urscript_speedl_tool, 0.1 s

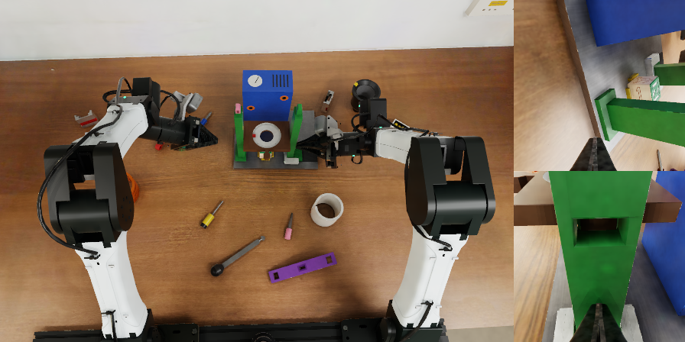R 112 732 362, -96 26 9, 9 -1 100, 3. L -104 735 378, 80 59 10, 60 -77 -23, 2. Camera 787, 1 93 37, 100 -1 0

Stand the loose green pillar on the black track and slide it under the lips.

speedl(in_tool([0.005, -0.002, 0.019, 0.00, 0.00, 0.00]), a=5) # right
rq_move(252) # right
speedl(in_tool([0.000, 0.000, 0.000, 0.00, 0.00, 0.00]), a=5) # left
rq_move(248) # left
